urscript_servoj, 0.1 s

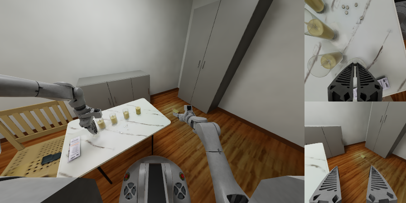R joints -76 -1 0 -123 0 -58 0, 487 -243 72, 86 -2 -51, -1 -100 2, 119. L joints -53 70 154 -96 -28 27 -52, 305 461 41, 1 0 -100, -97 -26 -1, 9. Base. Camera -117 24 601, 84 0 -55, 0 -100 0
servoj([-1.3298, -0.0162, 0.0080, -2.1543, -0.0085, -1.0126, -0.0001]) # right
rq_move(2) # right
servoj([-0.9291, 1.2163, 2.6805, -1.6791, -0.4913, 0.4716, -0.9138]) # left
rq_move(236) # left
set_base([0.000, 0.000, 0.0000])

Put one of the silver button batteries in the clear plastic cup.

servoj([-0.9018, 1.2058, 2.6739, -1.6727, -0.4979, 0.4695, -0.9016]) # left
rq_move(204) # left
set_base([0.000, 0.000, 0.0001])
